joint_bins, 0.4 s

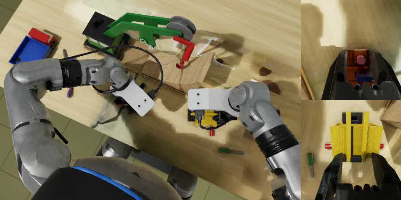R joints -69 -51 76 5 11 19 69, 282 -115 81, -6 17 -98, 92 39 1, 43. L joints -58 60 -86 -3 -25 8 -50, 209 76 20, -17 -51 -85, -95 32 0, 33. Camera 107 -5 712, 19 9 -98, 43 -90 0

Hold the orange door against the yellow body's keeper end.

128 128 128 129 128 127 128 134 128 128 128 128 128 128 129 100
